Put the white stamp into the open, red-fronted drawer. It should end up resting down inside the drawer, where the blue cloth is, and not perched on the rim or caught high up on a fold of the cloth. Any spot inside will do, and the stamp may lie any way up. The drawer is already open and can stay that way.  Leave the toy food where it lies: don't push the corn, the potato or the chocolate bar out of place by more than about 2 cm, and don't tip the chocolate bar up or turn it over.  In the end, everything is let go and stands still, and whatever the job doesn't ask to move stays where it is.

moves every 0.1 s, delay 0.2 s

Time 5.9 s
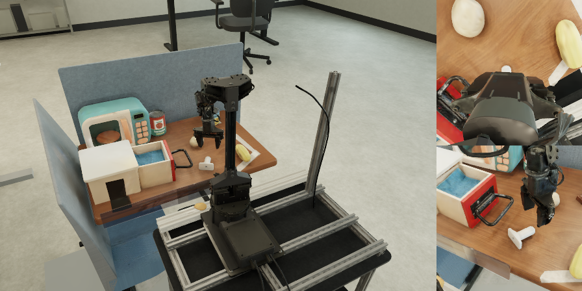C535 R489649458500600498401501515047

R498499500
R499499500
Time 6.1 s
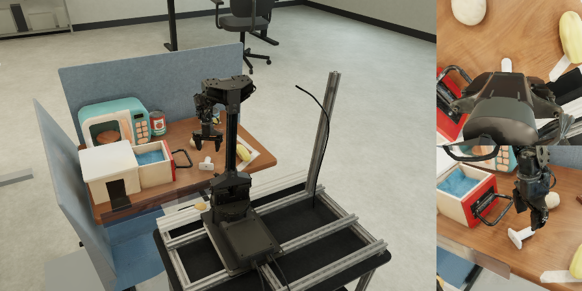C535 R489649456500600498401501512047

hold
R498499499
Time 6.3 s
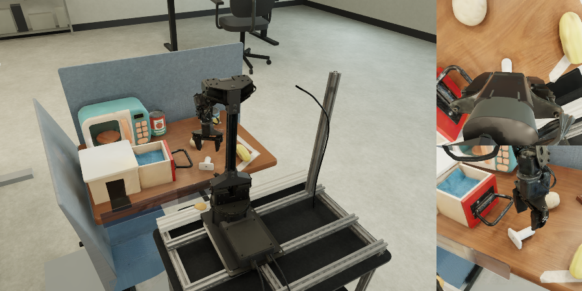C535 R489649456500600499401501512047

hold
hold
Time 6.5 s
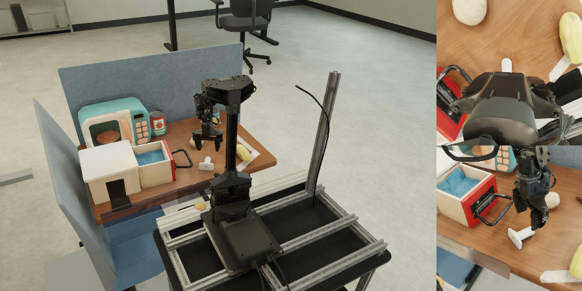C535 R489649456500600499401500512047

hold
hold
